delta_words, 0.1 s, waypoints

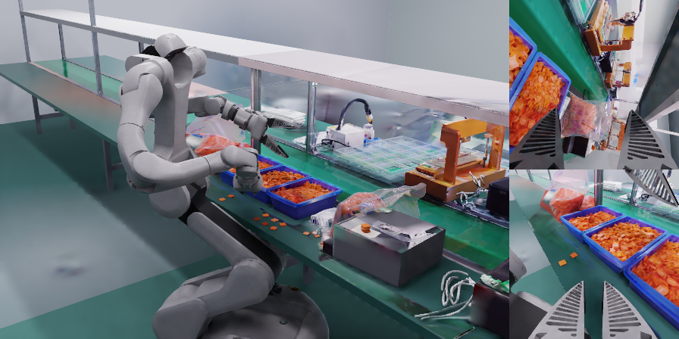R -23 773 1878, 0 62 78, 100 2 -1, 31. L 143 612 1987, 87 34 -35, 33 -94 -11, 119. Camera 869, 0 34 94, 100 0 0

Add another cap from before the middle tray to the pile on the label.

R left 43 down 12 away 59 tipaway 1 ccw 12 tipright 1 open 3
